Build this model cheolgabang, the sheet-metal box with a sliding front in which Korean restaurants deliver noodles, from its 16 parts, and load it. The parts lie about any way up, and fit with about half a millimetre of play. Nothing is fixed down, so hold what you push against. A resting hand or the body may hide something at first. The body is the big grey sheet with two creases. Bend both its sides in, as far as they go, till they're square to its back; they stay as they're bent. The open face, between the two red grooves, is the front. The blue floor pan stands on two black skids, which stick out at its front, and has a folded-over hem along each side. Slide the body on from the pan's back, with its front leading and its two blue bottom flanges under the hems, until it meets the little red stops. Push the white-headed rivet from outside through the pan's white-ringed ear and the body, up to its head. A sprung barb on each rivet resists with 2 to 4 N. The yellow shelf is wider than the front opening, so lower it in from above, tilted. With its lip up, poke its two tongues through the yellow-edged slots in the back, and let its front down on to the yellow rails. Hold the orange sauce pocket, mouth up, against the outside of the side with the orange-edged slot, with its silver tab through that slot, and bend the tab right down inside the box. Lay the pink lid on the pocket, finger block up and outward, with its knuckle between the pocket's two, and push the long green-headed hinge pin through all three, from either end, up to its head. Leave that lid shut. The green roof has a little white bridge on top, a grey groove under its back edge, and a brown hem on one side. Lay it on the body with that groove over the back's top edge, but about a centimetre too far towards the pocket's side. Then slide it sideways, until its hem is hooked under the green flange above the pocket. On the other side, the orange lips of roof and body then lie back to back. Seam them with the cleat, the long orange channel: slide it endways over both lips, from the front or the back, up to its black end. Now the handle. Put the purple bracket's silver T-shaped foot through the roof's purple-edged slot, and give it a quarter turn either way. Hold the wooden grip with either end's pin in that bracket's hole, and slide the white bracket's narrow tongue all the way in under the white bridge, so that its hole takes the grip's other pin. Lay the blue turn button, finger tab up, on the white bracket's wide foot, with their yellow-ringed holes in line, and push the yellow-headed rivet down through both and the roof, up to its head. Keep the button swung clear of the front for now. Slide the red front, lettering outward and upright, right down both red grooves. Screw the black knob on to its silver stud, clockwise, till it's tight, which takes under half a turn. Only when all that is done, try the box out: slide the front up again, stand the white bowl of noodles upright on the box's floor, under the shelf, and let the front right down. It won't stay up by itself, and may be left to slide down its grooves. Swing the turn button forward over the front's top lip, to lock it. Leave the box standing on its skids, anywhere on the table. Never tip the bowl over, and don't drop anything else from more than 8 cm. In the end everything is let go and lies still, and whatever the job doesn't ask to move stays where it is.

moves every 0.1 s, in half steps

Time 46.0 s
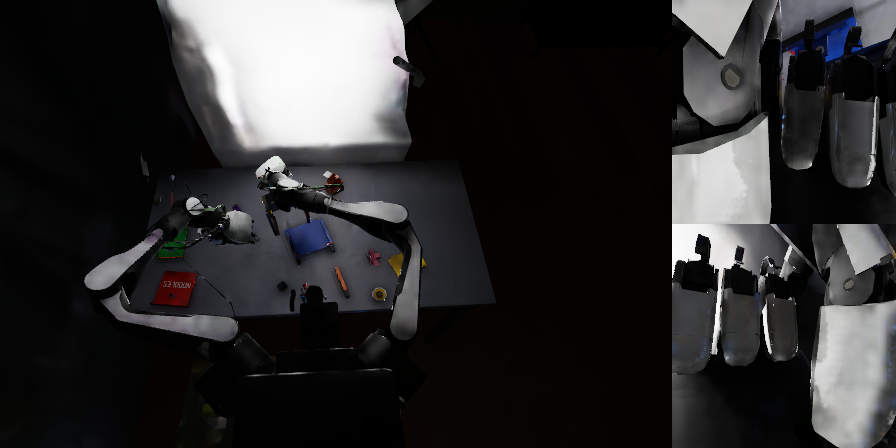C562 R455758419477597490543501410003 L413775382466586461589543517000

R528530549501510502500 L560528510508518507500
R531536557501512502500 L568532511510520507500
R532550551502512499500 L579532505510522503500
R527560542502510499500 L580530499508522501500
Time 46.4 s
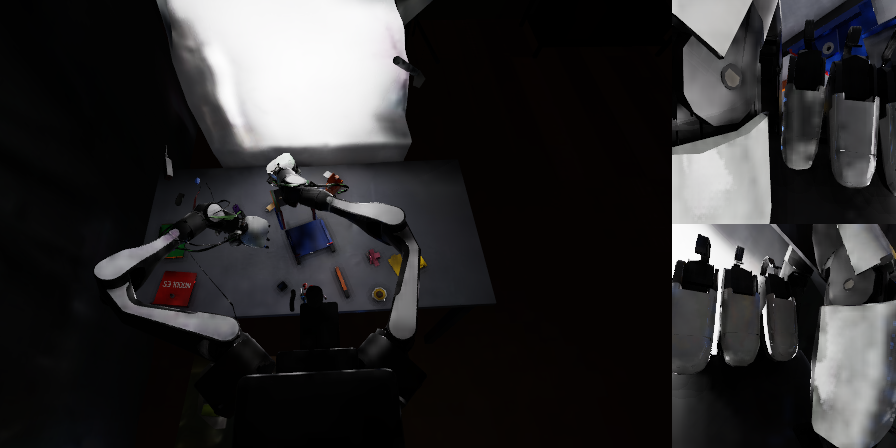C562 R461765428475597492535501406003 L424780384460586470589545511000

R519564535502508499500 L578528501510520503500
R511540522 L553518500507514502500
R506512511 L555516496507514500500
R499494506 L562518493509516498500
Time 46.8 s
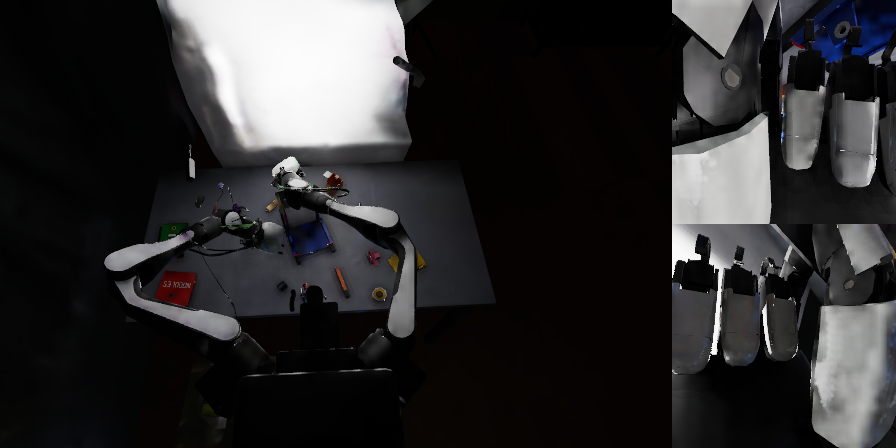C562 R464774431476597493532501405003 L436784384455587481589546503000

R496492505 L574520491510518497500
R499494506 L583520484509520496500
R499494506 L581518481508520494500
R501496504 L580516479510520493500
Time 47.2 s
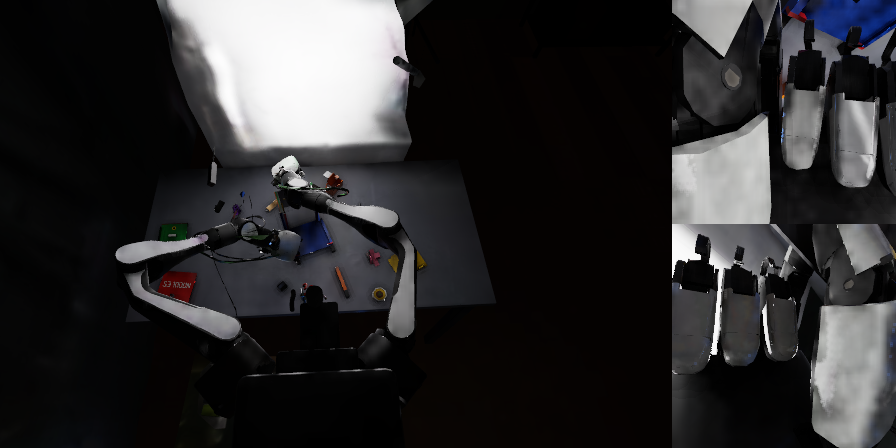C562 R463773432476597493532501405003 L448787382456589490590544497000

L580514477510518493500
L579512475508518491500
L575510476508518491500
L549508482504512495500
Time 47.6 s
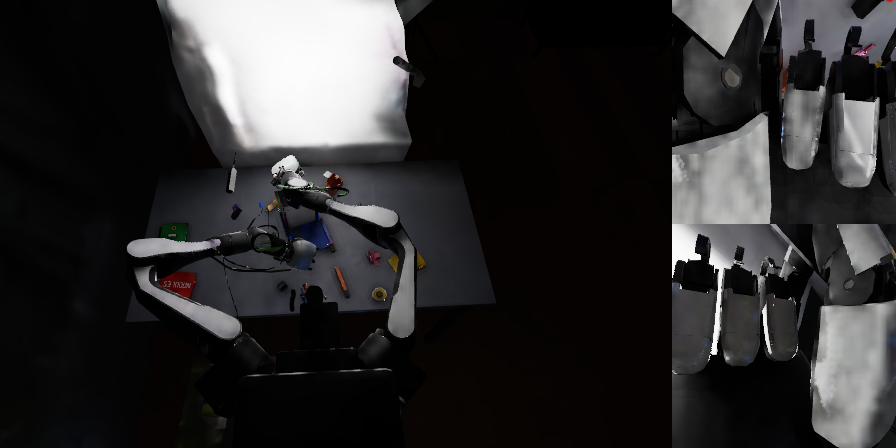C562 R463773432475597493532501405003 L462789378460592500591540489000

L530522490502508496500
L518534494
L511534494
L508526497
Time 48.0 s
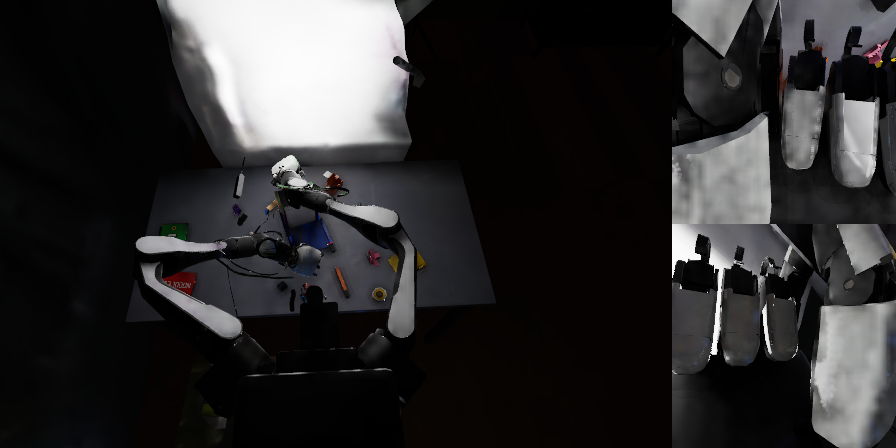C562 R463773432475597493532501405003 L467794376461592502591538486000

L505520496
L497516490
L495512486
L492512483
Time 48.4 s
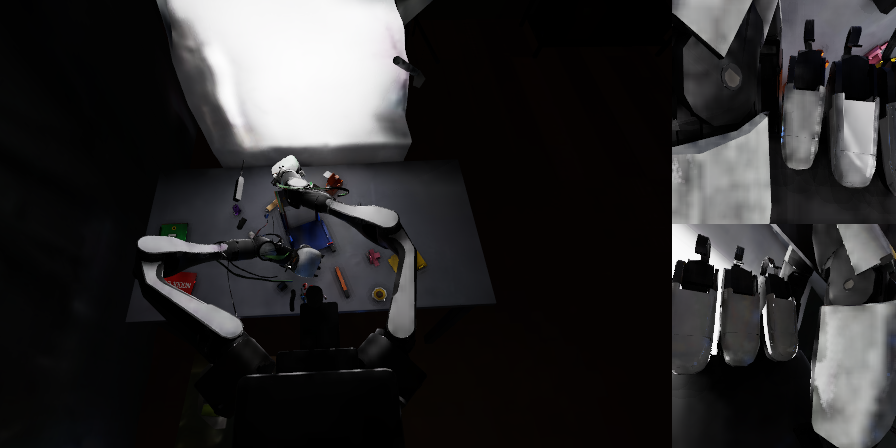C562 R463773432475597493532501405003 L467796376463593504592537487000

L492512486
L491514484
L489518478
L486520475
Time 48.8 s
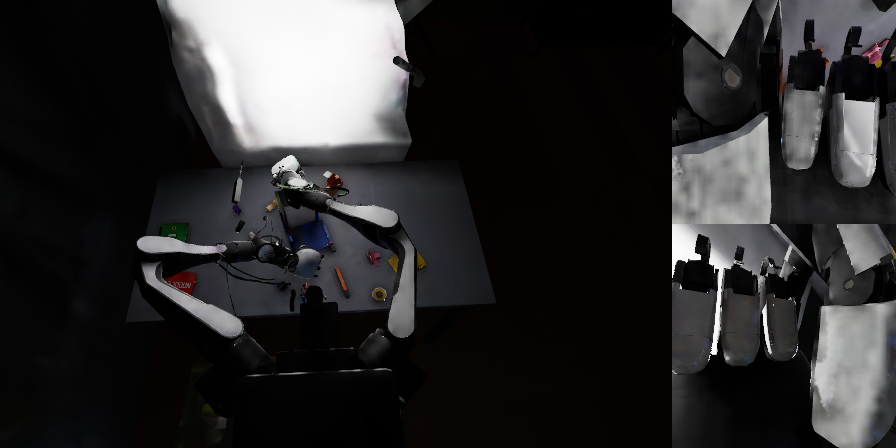C562 R463773432475597493532501405003 L467796376464593506592536488000

L486520475
L487520477494502505500
L487518477494502505500
L487518477492502506500
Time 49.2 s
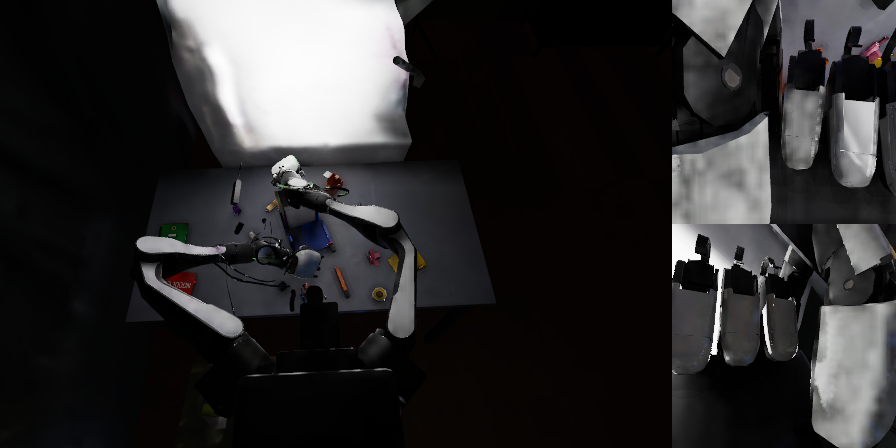C562 R463773432475597493532501405003 L467796376465593508592536488000

L487518477491500504500
L487520477491500504500
L487520477489500506500
L487518477489500506500
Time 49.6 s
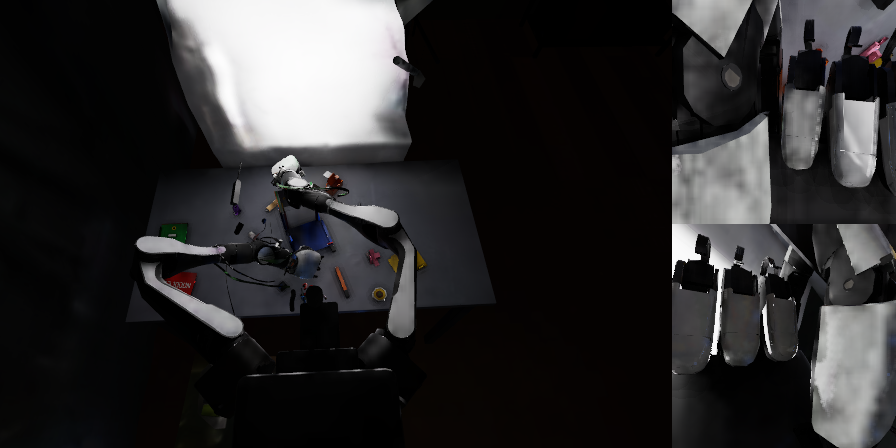C562 R463773432475597493532501405003 L467796376465593508593536488000

L487518477491502504500
R502502499 L487518477491502504500
R503504498500498500500 L487520477489500506500
R503506498500496500500 L487520477489500506500
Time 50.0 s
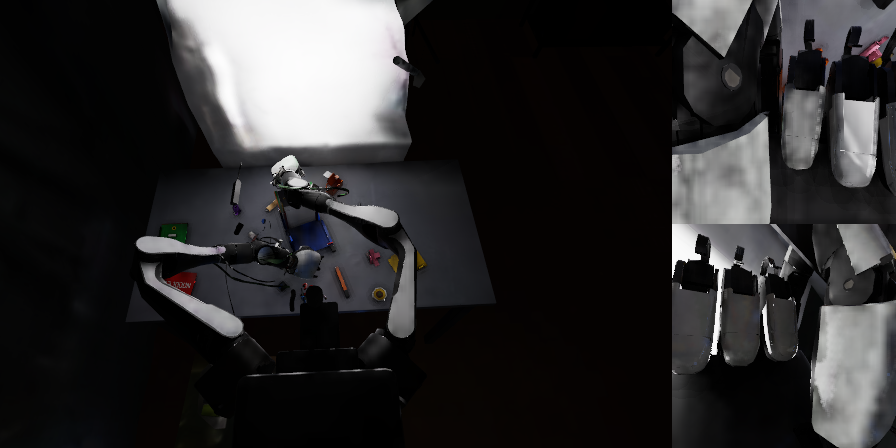C562 R463773432475597493533502406003 L467796376465593508593536488000

R500510497 L487518477489500506500
R505508496 L487518477489500506500
R508504494 L487518477489502506500
R507502492 L487520477491502504500
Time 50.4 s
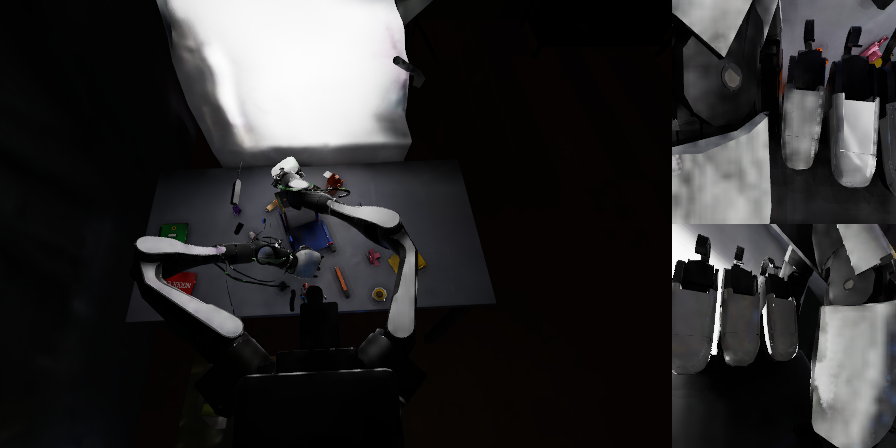C562 R463774431475597493534502406003 L467796376465593508593536488000

R507502492 L487520477491500504500
R507502492 L487518477489500506500
R507502492 L487518477490500507500
R509502496 L487520477490502507500
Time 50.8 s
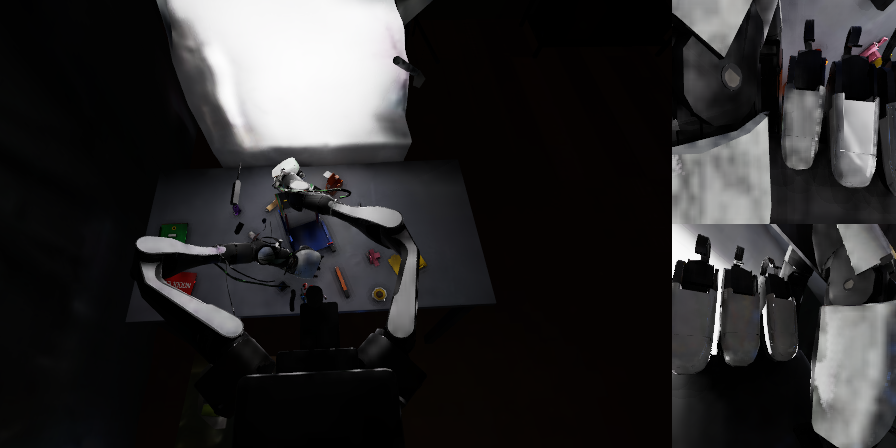C562 R464774430475597493534502406003 L467796376465593508593536489000

R512504499 L487518477491502504500
R509504496500498500500 L487518477491502504500
R507504492500496500500 L487520477489500506500
R503504490497494500500 L487520477489500506500
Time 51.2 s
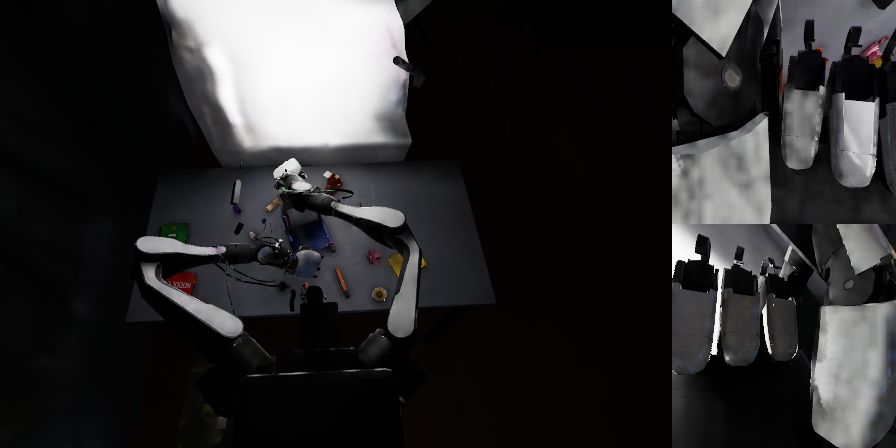C562 R465774430475597493536502407003 L467796376465593508593536488000

R500504490497494500500 L487518477489500506500
R500502490 L487518477491502504500
R500502490500496500500 L487520477491502504500
R503502488 L487520477489500506500
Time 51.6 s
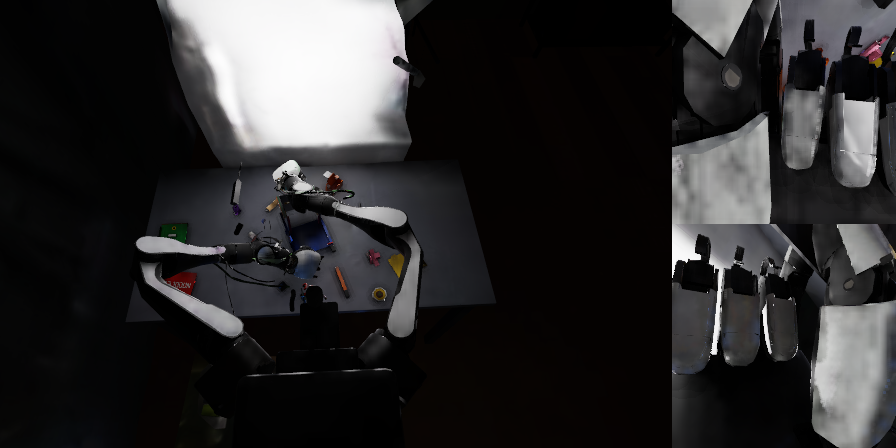C562 R465774428476597491538501408003 L467796376465593509593536488000

R506502485 L487518477489500506500
R506502485 L487518477489500506500
R506502485 L487520477489500506500
R506502485497500500500 L487518477491502504500
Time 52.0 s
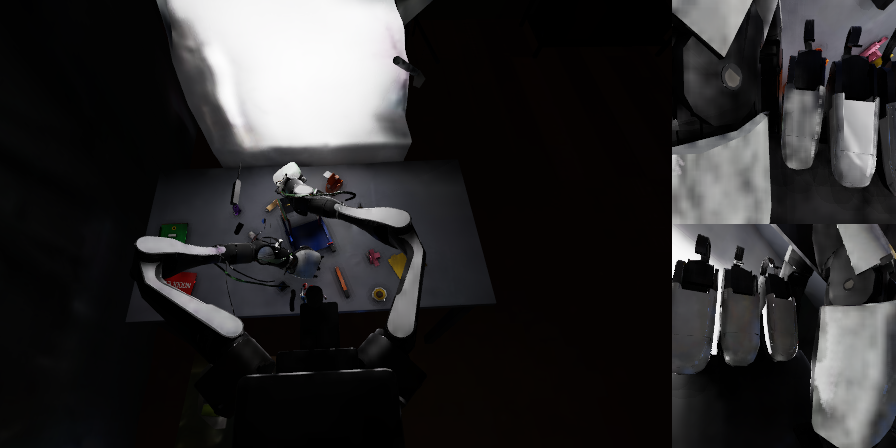C562 R465774426476597491539502408003 L467796376465593508593536488000

R506502485 L487518477491502504500
R504502492 L487520477489500506500
R502502496 L487520477489500506500
L487518477490500507500
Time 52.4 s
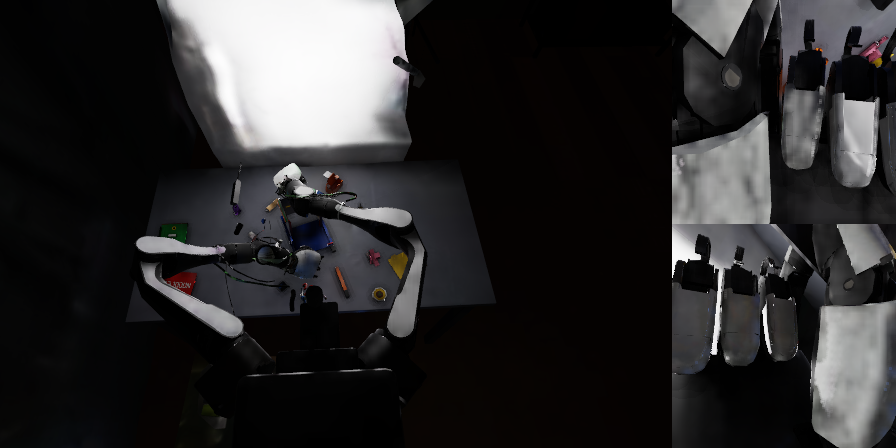C562 R466774425476597491540501408003 L467796376465593508593536488000

L487518477490500507500
L487518477491502504500
L487520477491502504500
L487520477489500506500
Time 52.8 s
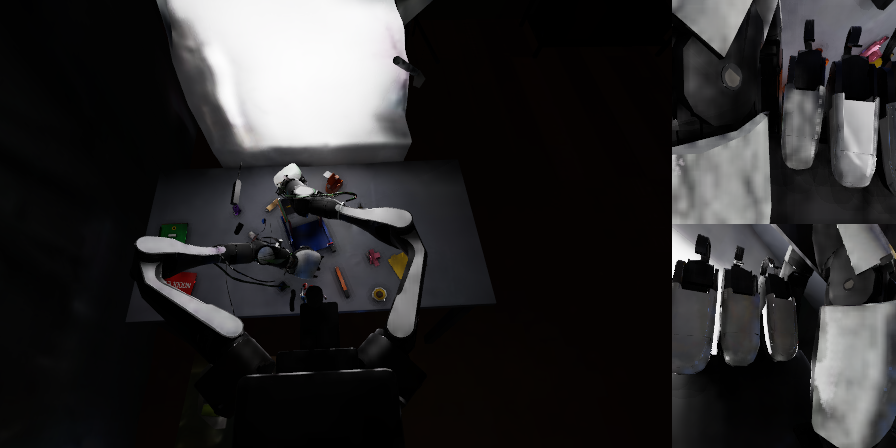C562 R466774425476597491539501408003 L467796376465593508593536488000

L487518477489500506500
L487518477491502504500
L487518477491502504500
L487520477489500506500
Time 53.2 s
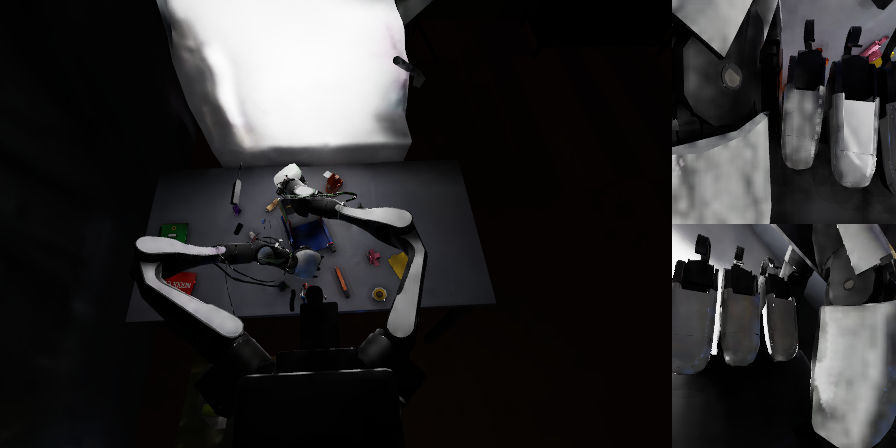C562 R466774424476597490539501408003 L467796376465593508593536488000

L487520477489500506500
L487518477489500506500
L487518477489500506500
R504500495 L487518477489502506500
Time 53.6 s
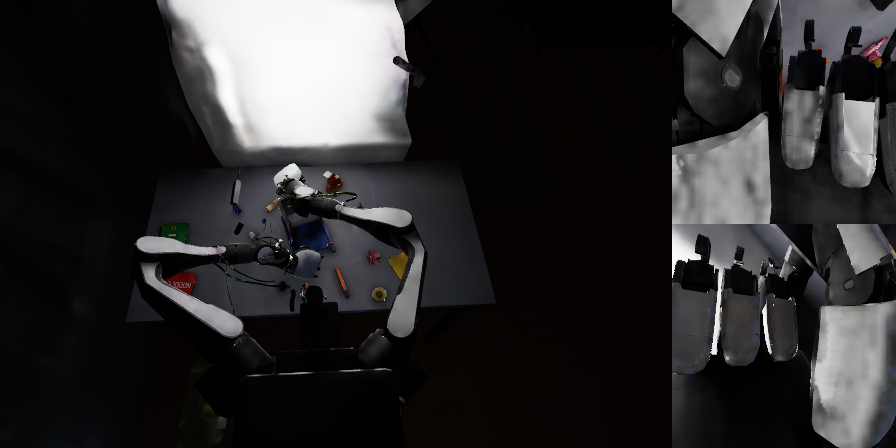C562 R466774424476597490539501408003 L467796376465593508593536488000

R506500488 L487520477491502504500
R506502485 L487518477491500504500
R506502485499500498500 L487518477489500506500
R506502485 L487518477490500507500
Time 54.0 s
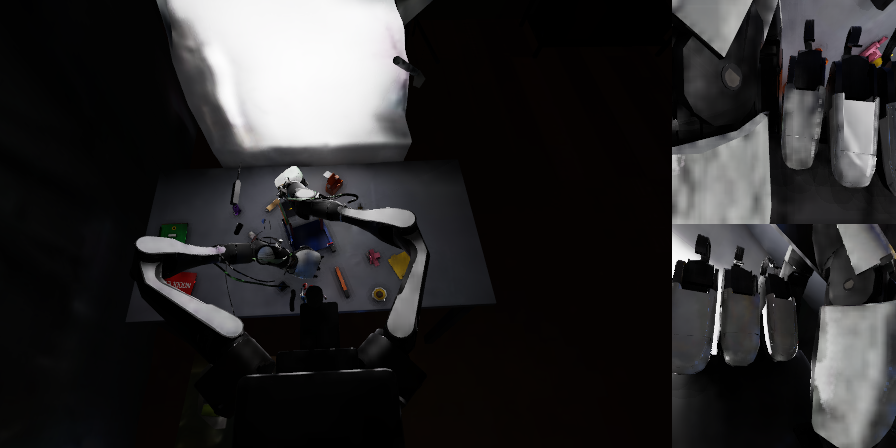C562 R467775422476597490539500408003 L467796376465593508593536489000

R506500485 L487520477490502507500
R507500487 L487518477491502504500
R505500486499502498500 L487518477491502504500
R506500485 L487520477489500506500
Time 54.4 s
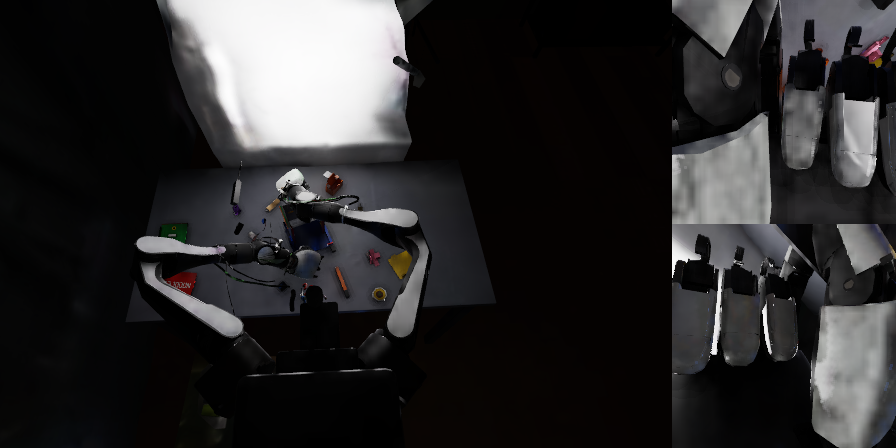C562 R468775419476597489538499408003 L467796376465593508593536488000

R506500485 L487520477489500506500
R506500485 L487518477491500504500
R506500488 L487518477491502504500
R506500488 L487520477489502506500
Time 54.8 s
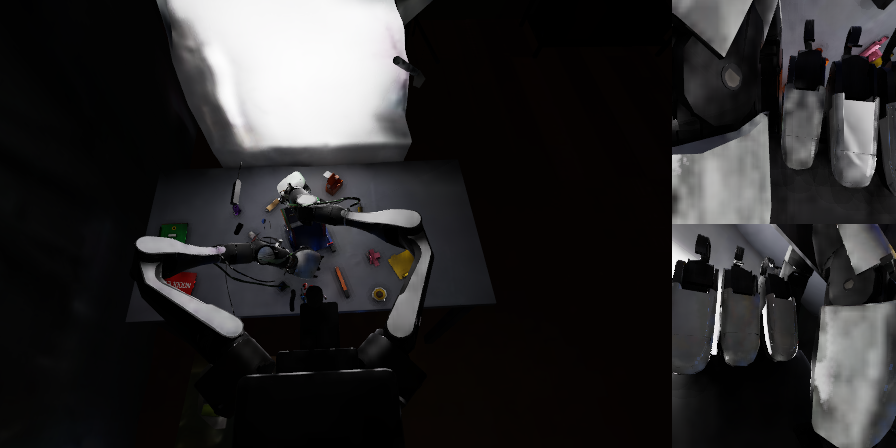C562 R469775416477597489538499407003 L467796376465593508593536488000

R506500485 L487518477489500506500
R506500485 L487518477489500506500
R506500485 L487518477491500504500
R505500486 L487518477491502504500
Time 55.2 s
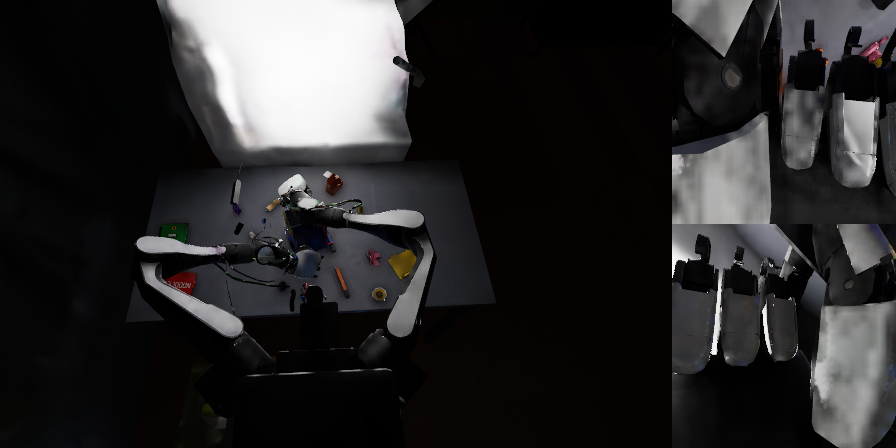C562 R470775413476597489538499407003 L467796376465593508593536488000

R507500487 L487520477489502506500
R506500485 L487520477489500506500
R506500485 L487518477490500507500
R505500486 L487518477492500506500
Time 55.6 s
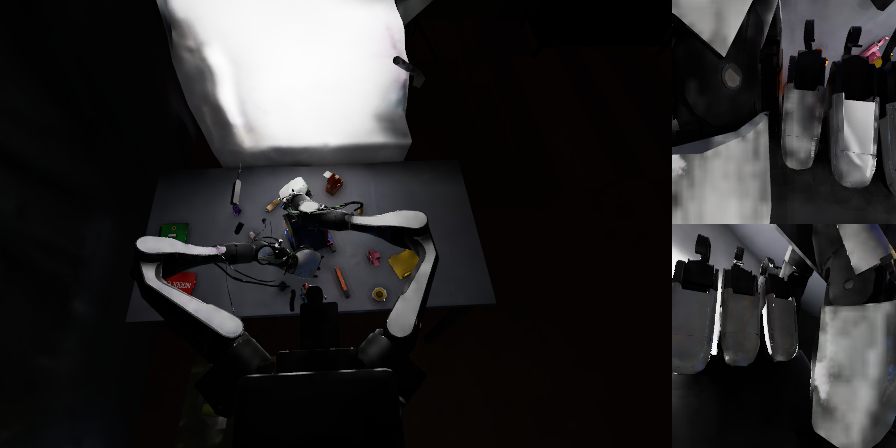C562 R472775411477597489538499407003 L467796376465593508593536489000

R505500486 L487518477491502504500
R506500485 L487520477491502504500
R506500485 L487520477489500506500
R504500492 L487518477489500506500
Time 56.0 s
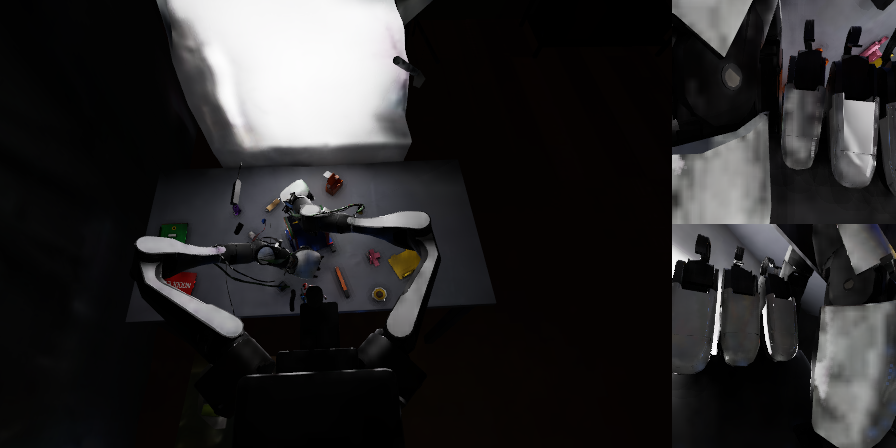C562 R472775409476597490538499407003 L467796376465593508593536488000

R502500496 L487518477489500506500
L487518477489502506500
L487520477491502504500
L487520477491500504500
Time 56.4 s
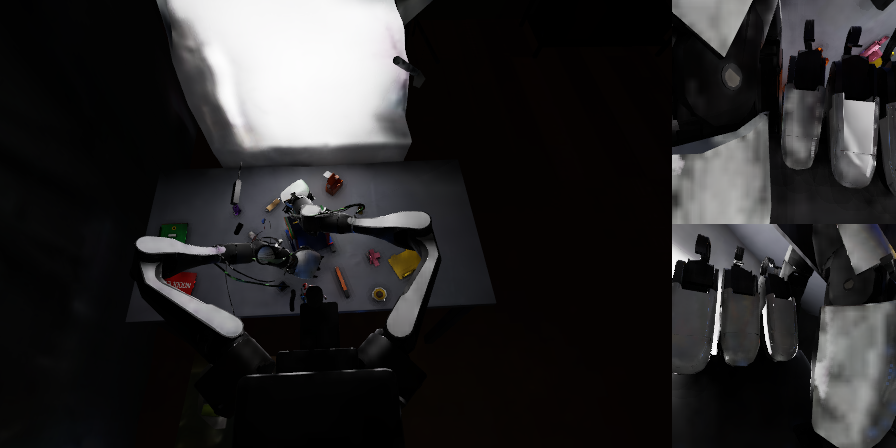C562 R473774408476597490538500407003 L467796376465593508593536488000

L487518477489500506500
L487518477490500507500
L487518477490502507500
L487518477491502504500
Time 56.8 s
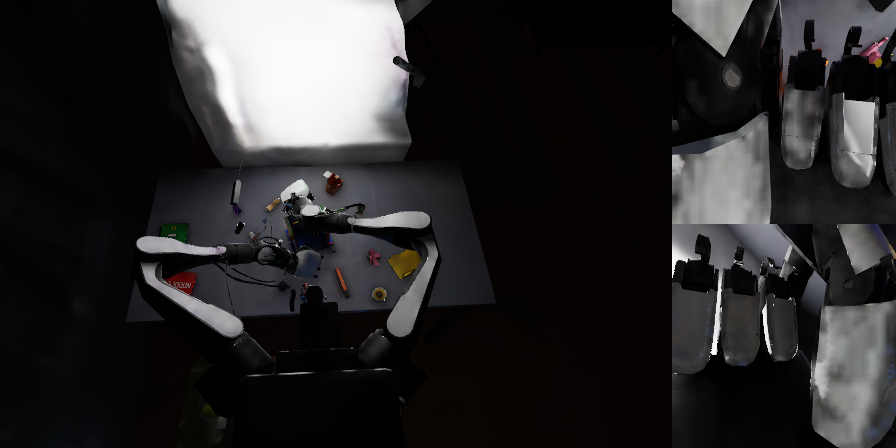C562 R473774408476597490538500407003 L467796376465593508592536488000

L487520477491502504500
L487520477489500506500
L487518477489500506500
L487518477489500506500
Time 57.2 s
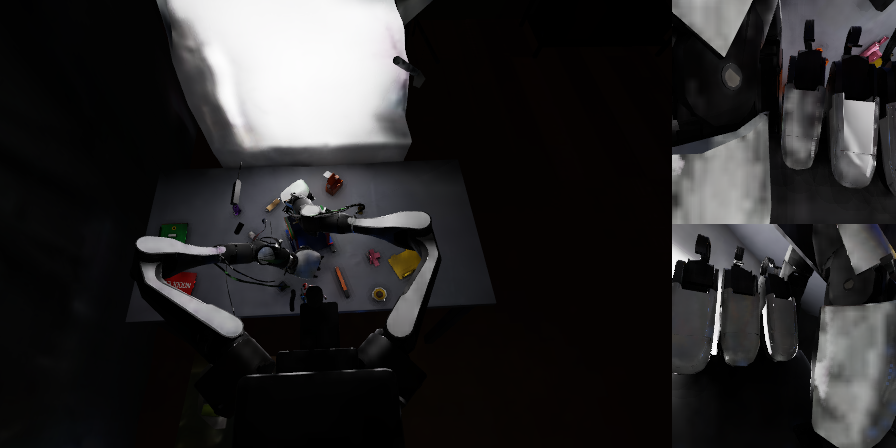C562 R473774408477597490538499407003 L467796376465593508593536488000

R500500500498500501521 L487518477491502504500
R500500500498500501521 L487518477491502504500
R500496500498500501515 L486518478489500506500
R498490501500500500510 L487518477489500506500
